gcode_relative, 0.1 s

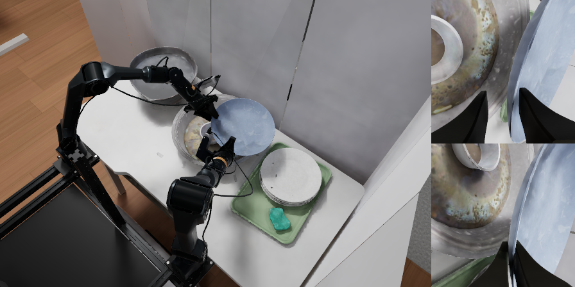R 358 -158 155, 78 29 -56, 57 3 82, 4. L 419 -23 181, 24 -63 -74, 30 -68 67, 29. Camera -173 -561 1198, 42 37 -83, 66 -75 0

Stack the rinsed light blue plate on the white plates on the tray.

T1 G91 G1 X0.2 Y-0.3 Z-0.7 A0.0 B0.0 C0.0 S0.0
T2 G91 G1 X0.0 Y-0.3 Z-0.1 A0.1 B0.0 C0.1 S30.4
